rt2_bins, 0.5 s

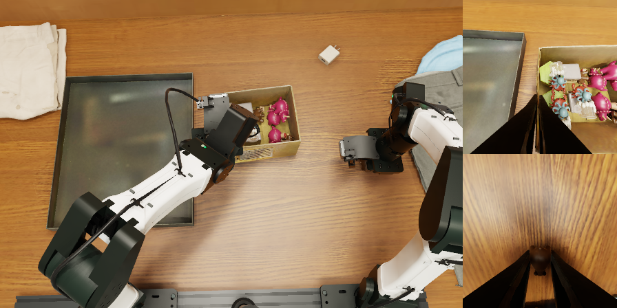R 309 -297 14, 0 12 -99, 100 1 0, 29. L 370 61 90, 65 5 -76, 6 -100 -1, 5. Camera 17 29 898, 34 0 -94, -2 -100 -1

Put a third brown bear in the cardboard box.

0 129 141 189 124 129 87 255 128 128 128 128 128 128 255
